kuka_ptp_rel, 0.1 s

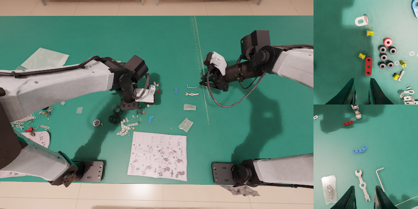R joints 2 96 65 -40 -40 -61, 347 -186 120, 22 65 -73, 94 -33 -1, 22. L joints -36 105 69 -50 0 49, 273 108 43, 6 -4 -100, -100 -8 -5, 17. Camera 52 -3 556, 39 2 -92, 2 -100 -1

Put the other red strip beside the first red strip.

R: PTP_REL {A1 0.03, A2 -0.02, A3 0.14, A4 -0.08, A5 0.07, A6 0.02}
R: GRIP(23.2)
L: GRIP(16.3)
